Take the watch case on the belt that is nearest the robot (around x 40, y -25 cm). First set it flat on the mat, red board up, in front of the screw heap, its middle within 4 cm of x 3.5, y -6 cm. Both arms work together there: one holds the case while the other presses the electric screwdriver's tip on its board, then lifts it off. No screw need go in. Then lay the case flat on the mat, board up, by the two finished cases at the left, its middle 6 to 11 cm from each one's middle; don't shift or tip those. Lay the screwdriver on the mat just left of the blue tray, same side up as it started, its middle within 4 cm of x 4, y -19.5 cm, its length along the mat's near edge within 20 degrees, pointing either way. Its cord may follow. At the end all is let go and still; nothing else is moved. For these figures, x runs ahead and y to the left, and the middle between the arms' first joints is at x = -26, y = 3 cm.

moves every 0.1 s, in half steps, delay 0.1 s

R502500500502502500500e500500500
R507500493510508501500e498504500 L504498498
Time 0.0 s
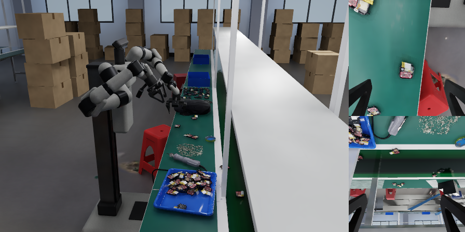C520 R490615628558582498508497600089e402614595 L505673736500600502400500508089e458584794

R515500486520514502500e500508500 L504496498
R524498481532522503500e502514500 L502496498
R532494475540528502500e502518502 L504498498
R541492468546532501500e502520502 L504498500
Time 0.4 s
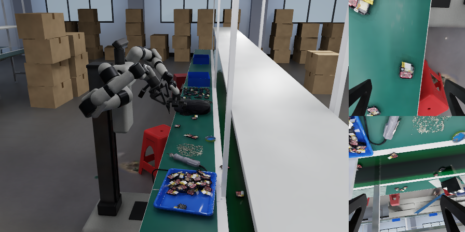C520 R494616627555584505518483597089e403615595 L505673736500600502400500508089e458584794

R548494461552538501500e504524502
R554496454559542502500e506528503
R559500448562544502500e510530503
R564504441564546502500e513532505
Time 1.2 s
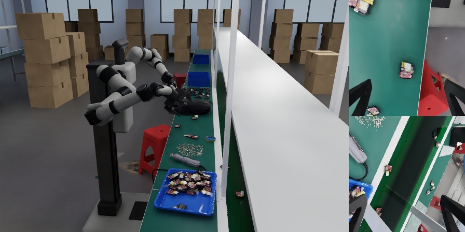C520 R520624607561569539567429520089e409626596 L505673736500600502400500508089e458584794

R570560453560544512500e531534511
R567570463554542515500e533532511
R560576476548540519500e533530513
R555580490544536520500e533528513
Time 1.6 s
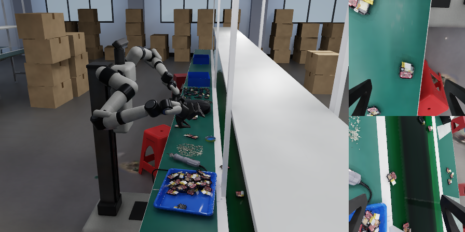C520 R532638601565561545575438478089e415632597 L505673736500600502400500508089e458584794

R549580503538530520500e534524515
R541580512532526521500e534522515
R534570517526524520500e529518513
R526560521520518518500e525514512
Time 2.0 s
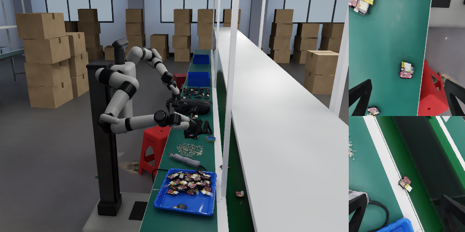C520 R541655603564560548576460449089e421636600 L505673736500600502400500508089e458584794

R520550520516514515500e523512510
R516536515511512511500e517510508
R511520507507508505500e511506507
R506508499e504504504
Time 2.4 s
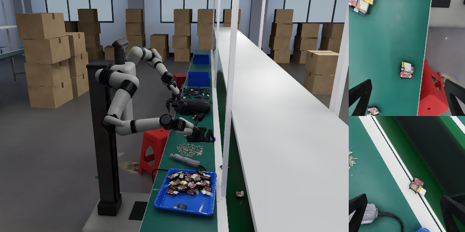C520 R545664608561562548575473440089e425638601 L505673736500600502400500508089e458584794

R504504496
R502504498
R502504498
R502504498
R502504498
hold
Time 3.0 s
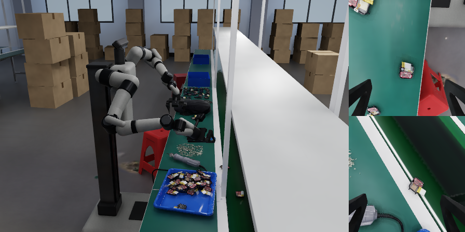C520 R545665607562562548574473439089e426638601 L505673736500600502400500508089e458584794

hold
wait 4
R512516499503510506500
R524530498503520512500
R538544498506530518500
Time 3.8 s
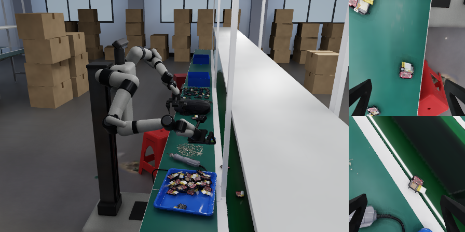C520 R547669607562564544570478432089e429639603 L505673736500600502400500508089e458584794

R550546495506538520500
R556548496508542521500
R558548496508542521500
R554540499506538520495
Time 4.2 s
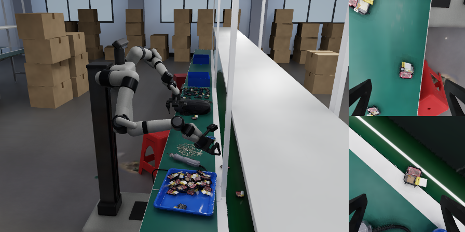C520 R557682605561574528549492413089e440640608 L505673736500600502400500508089e458584794

R548534501506532516495
R536518502505522510500
R524512504505514506500
R512504503502506502500
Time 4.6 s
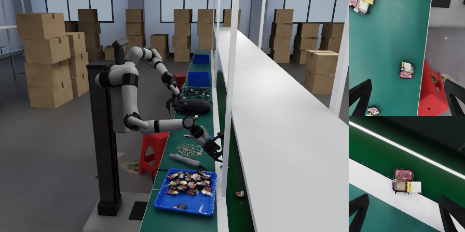C520 R564688604559578520534499406085e451640614 L505673736500600502400500508089e458584794

R504500502
hold
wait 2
R508512501
R517526504500502500500
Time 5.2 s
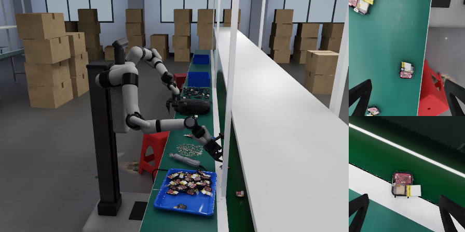C520 R565689604558579519531500405085e454640616 L505673736500600502400500508089e458584794

R523536514500504500494
R530536519502502498494
R528530517
R521524510
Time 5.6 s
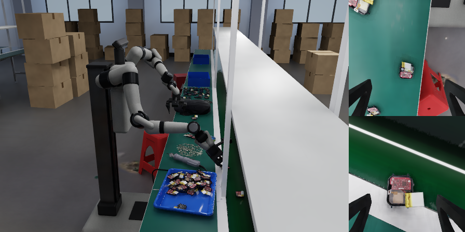C520 R568697606558580518529500404079e458639619 L505673736500600502400500508089e458584794

R515516507
R511510505
R506506503
R504506502
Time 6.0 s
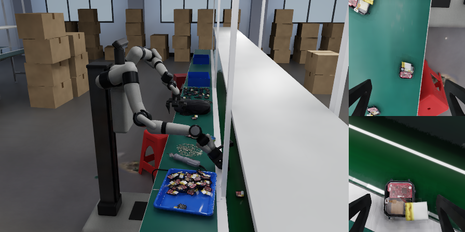C520 R570701607558579518529500404079e461639622 L505673736500600502400500508089e458584794

R504502502
R504500500
R504498500
R504498500
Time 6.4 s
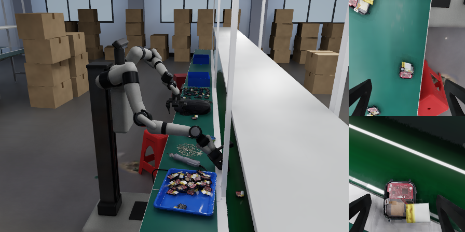C520 R570702607558579518529500404079e462639622 L505673736500600502400500508089e458584794

R504498500
R504496500
R502496500
hold
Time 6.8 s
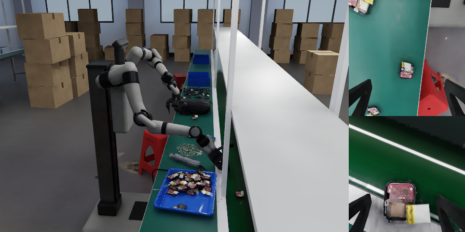C520 R570702607558579518530500404079e462639623 L505673736500600502400500508089e458584794

hold
R500502504500500500494
R503506506500500500494
R501506506500500500460
R500502502500500500460
R498502500500502500466
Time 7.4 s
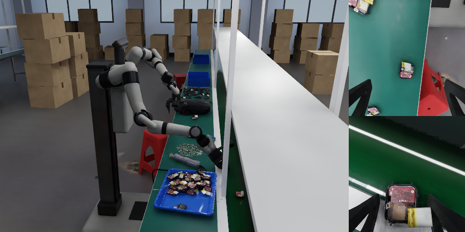C520 R571702607559579518530500404048e462639623 L505673736500600502400500508089e458584794

R498502500500502500486
R498502502500500500489
R498502502500500502489
R498502500500500502489
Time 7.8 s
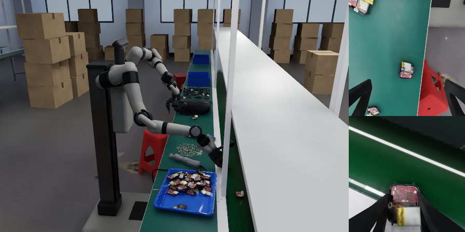C520 R572702607560578517529499404035e462639623 L505673736500600502400500508089e458584794

R498496500
R498492500
R496474498
R488464497
R485466495
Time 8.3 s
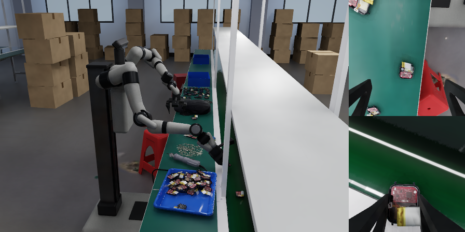C520 R572696608561578517529498404035e461639622 L505673736500600502400500508089e458584794

R485478495
R488496499
R492504499
R494506501
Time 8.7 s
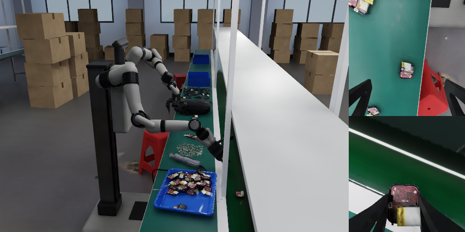C520 R571693607560578517529498404035e459639620 L505673736500600502400500508089e458584794

R494504501
R494504501
R494504501
R496504500
hold
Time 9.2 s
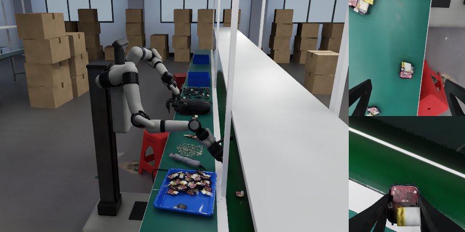C520 R570693607560578517529498404035e458639619 L505673736500600502400500508089e458584794

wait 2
R481490516500492500490
R465478532500484500490
R446476542500476500490
R432478545500472500490
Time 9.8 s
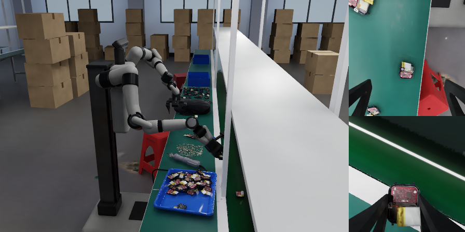C520 R564688614558578524540499408035e451641615 L505673736500600502400500508089e458584794

R424490548498468502490
R423498550498466502490
R425504552498466502490
R429508551498464500490
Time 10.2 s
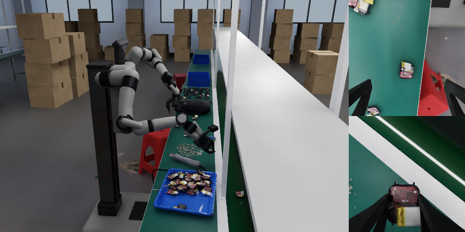C520 R549687626549579537561500420035e439641608 L505673736500600502400500508089e458584794

R431506549498464500490
R431506551500464500490
R433504551500464500490
R431506551498464500490
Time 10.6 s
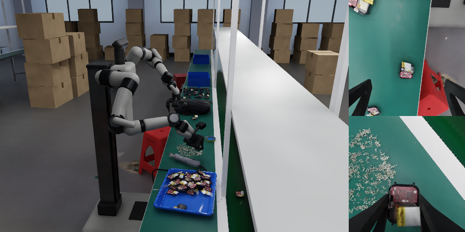C520 R536688636539579548578500437035e430639603 L505673736500600502400500508089e458584794

R433502551498462498490
R433502551500462498490
R433504549500464500490
R435502549498464498490
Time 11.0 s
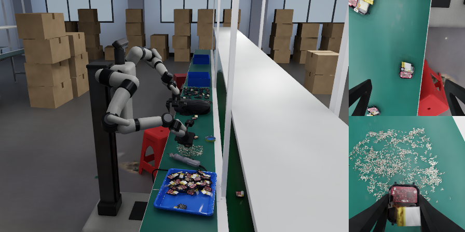C520 R521689648524579557592501460035e424635599 L505673736500600502400500508089e458584794

R437504549498464498490
R437506549498466498490
R436518547500474500490e493476487
R440524546500480498490e495480490
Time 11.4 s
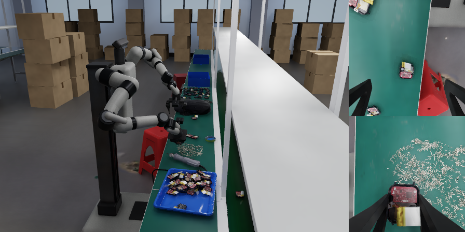C520 R508690659510579561599500483035e421631597 L505673736500600502400500508089e458584794

R455534535498490498490
R463538532
R476536524
R484532520
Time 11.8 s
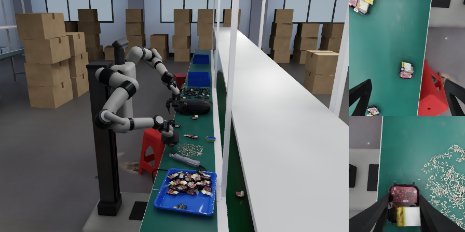C520 R497697666504579561600502491035e419630596 L505673736500600502400500508089e458584794

R501524508e506500501
R506520501e512494499
R513510493
R514506495
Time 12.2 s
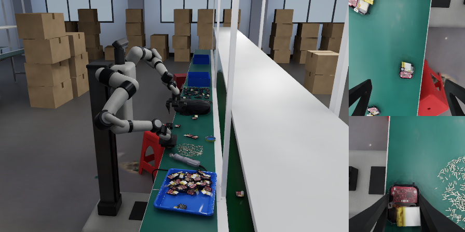C520 R494702669504579562600502491035e418632597 L505673736500600502400500508089e458584794

R510506495
R509508493
R509508493e510490497
R509508493e510490495
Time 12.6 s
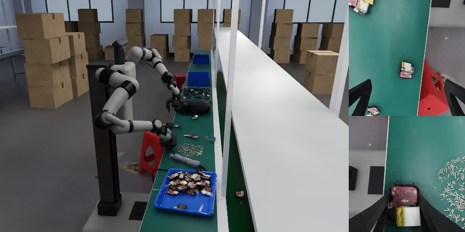C520 R494702669504578562600502492035e419631597 L505673736500600502400500508089e458584794

R509504491
R509504491
R509504491
R509504491
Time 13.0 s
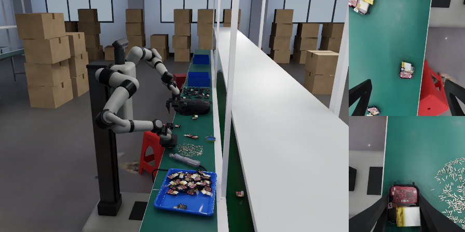C520 R495702669504578562600501491035e420630597 L505673736500600502400500508089e458584794

R509502493
R509502491
R509504491
R507504493
R507504493
R507504491
R505504491
R507504493
R507504493498502498532 L496506480492500501500
R507504491498502496532 L494512460482500502500
R503484490498500498522 L490522439472502503500
R503462492500498500505 L484526423466502503500
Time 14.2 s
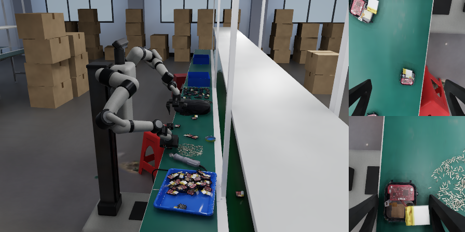C520 R496702668506578562600500491062e420629596 L505674732500600494400500507089e458586795

R508448477498490498500e525436471 L482528417462500506500e512522495
R515444466496482496500e531426473 L481528413460502506500e515522492
R532450442491466493500 L492524418464500502500
R535464430489456495500 L496522418464500500500
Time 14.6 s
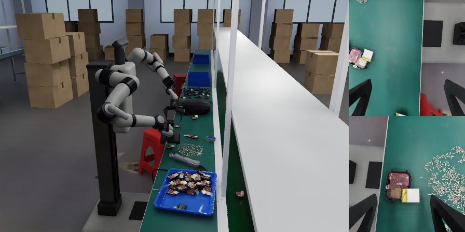C520 R497694663501580560600499500065e424620592 L501679715496595468400499509089e460592794

R548472415485452493505 L481530413460500506500
R552470420487446491505 L482530415462500506500
R555472422487444491505 L486526417462500504491e514556482
R557472422489444489500 L483524413460500506491e512560481
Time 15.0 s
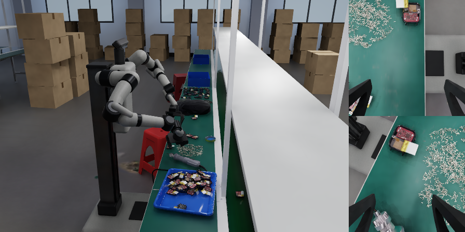C520 R504691644482586548593499536069e431619593 L499684699495583444400500509087e462603793

R561468424489446489500 L485526415462500506490
R561468422487446489500e587488529 L483526413462500506495
R558470434489450491500e597452528 L486522423466500503494
R550470441489456491500 L489520431470500503500
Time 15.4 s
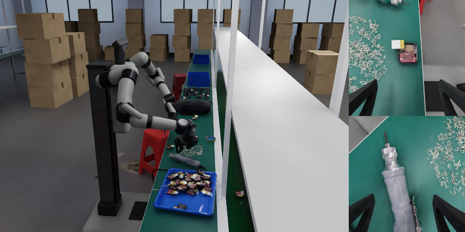C520 R514688626471590531573500568070e445620598 L496689682491565424401498510074e463616789

R542472462493468491505 L495514452478500500500
R532476479495478494505e557456528 L497508466486500499500
R516488496498488498500 L500502484494498499500
R511490505 L503500494
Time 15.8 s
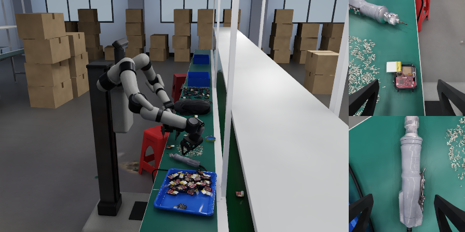C520 R520685616468592520558502581074e459611604 L494692673490554417401498510072e463625785

R507492507 L504498498
R507494507
R507494507
R505494508
R505494506
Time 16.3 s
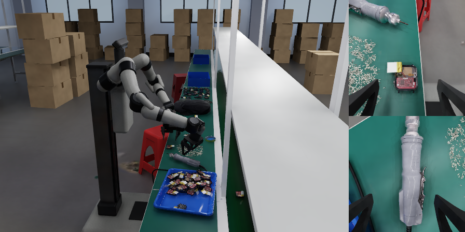C520 R520685617468593521558502582074e460611604 L495692673491554416400499510072e463626785

R504496502
hold
hold
hold
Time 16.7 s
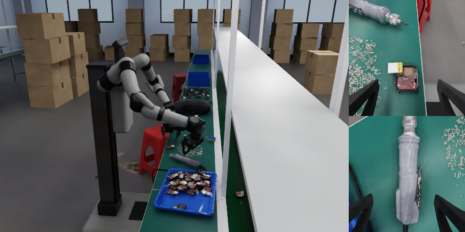C520 R521684618469593521557501582074e460611605 L495692673491554416400499510072e463626784

hold
R502520502 L501510488498498500495
R504542504 L502522476500498500495
R507556507502502500493 L497530470500498502495
R501570512502502502493e530524537 L497530472
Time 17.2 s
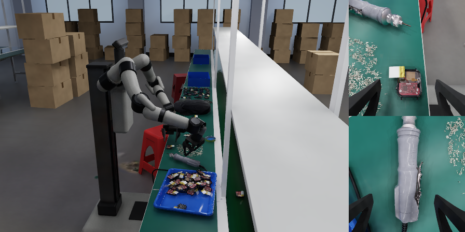C520 R522688617470593519557501582073e462613607 L495694670493553415400500509066e463629782

R497560510502502502495e532512535 L497530486
R501540510 L500526496
R509518507 L502518500
R505516508 L500512500
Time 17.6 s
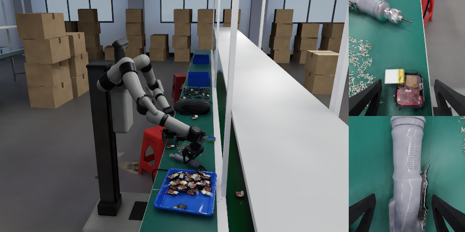C520 R523699618470593520558501581068e467617613 L495700667493554416400499508064e463633779

R496518502e520492518 L498508500
R494518503e520488518 L498508502
R498508502 L498504502
R509498505
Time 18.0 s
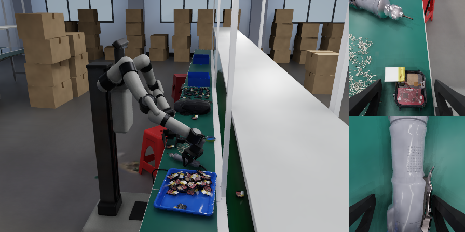C520 R521703618468593520558502581068e470617616 L495701667493553416400499508064e463634778

R506496501
hold
hold
hold
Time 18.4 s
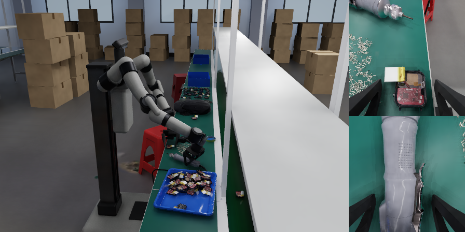C520 R523702619470593521558500581068e470617616 L495701667493553416400499508064e463634778

L498504500500498500495
L496508500500498500495
R500502500500500500460 L496508500500500500462
R500500500500500500460 L498504500500500500465
R498502500500500500473 L498500500500500500480
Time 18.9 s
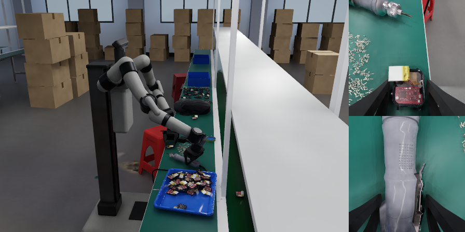C520 R522702618469593521558501581048e470617617 L495702667493554416400499508035e462634778

R500500498500500500477 L498500500500500500490
R500500502502500500477e507494505 L500500500500500500490
R500500502500500500477 L500500500500500500490
R500496498 L498502500
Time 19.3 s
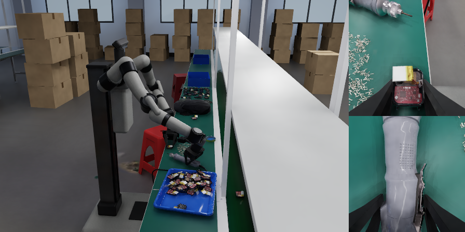C520 R522702619469593521558501581048e471616617 L495702667493554416400499508035e462634778

R502490500 L500502500
R502474502 L500504500
R506458499 L500506500
R515452492 L500504500
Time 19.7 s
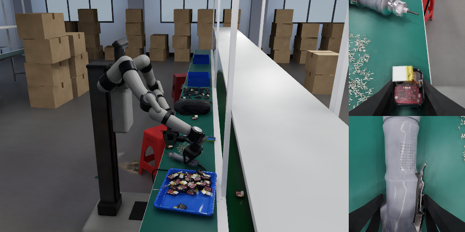C520 R519700620466592521556502583048e470613616 L495702667493553416400499508035e462634778

R519454490499504494490 L498504500
R514470495 L498504500
R510486499 L498504500
R510492499 L498504500
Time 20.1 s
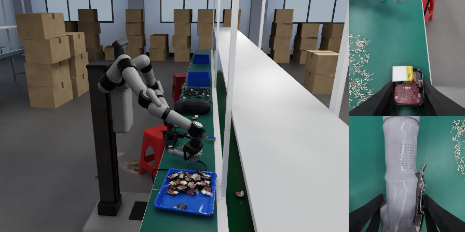C520 R521695619468592521557502582048e470608614 L495702667493553416400499508035e462634778

R510492499
R510492499
R510492499
R508492499
R506494497
hold
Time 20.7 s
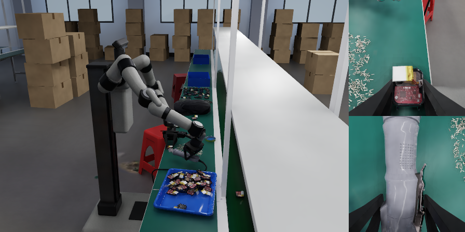C520 R522694619469593521557501582048e470608614 L495702667493553416400499508035e462635778

hold
hold
R503486506499498490490
R505474512496498478490
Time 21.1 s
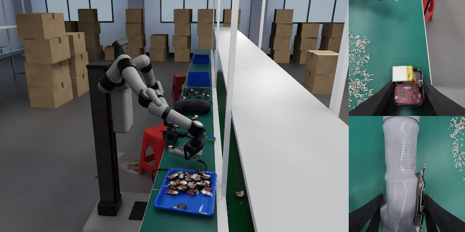C520 R522694619470593521557500582048e468606612 L495702667493553416400499508035e462635778

R505452514495498466490
R505442508492500461490
R497438506490498459490
R493440511490498457490
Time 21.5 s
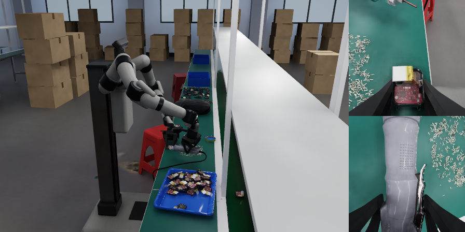C520 R522686625492598517554490583048e456595602 L495702667493553416400500508035e462635778

R488440517492496457490
R486440518492496457490
R480444518490498457490
R478446522490498457490
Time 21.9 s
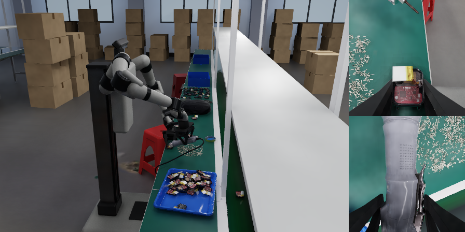C520 R520675630522597512547479586048e440582596 L495702667493553416400500508035e462635778

R472450525492498457490
R472450525494498456490
R468454525492498457490
R466456525491498455490
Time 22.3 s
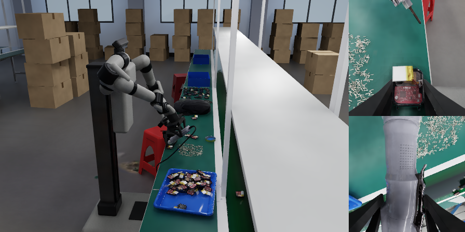C520 R514666636551586507537471588048e426574595 L495702667493553416400500508035e462635778

R463460530493496454490
R461466530494496456490
R455474533494498458490
R453476535494498458490
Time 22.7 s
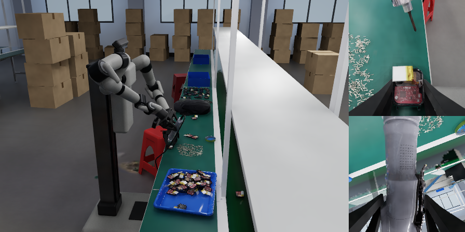C520 R505658643578562504522466592048e417572596 L495702667493553415400500508035e462635778

R455484535494496460490
R459490534494496464490
R469504533497498474490
R478510536500498482490
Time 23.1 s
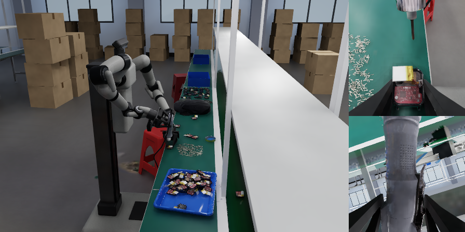C520 R498656647591542502513468594048e419577596 L495702667493553415400500508035e462635778

R489512533503498490490e550536499
R495514529e545526504
R506502521
R510492515
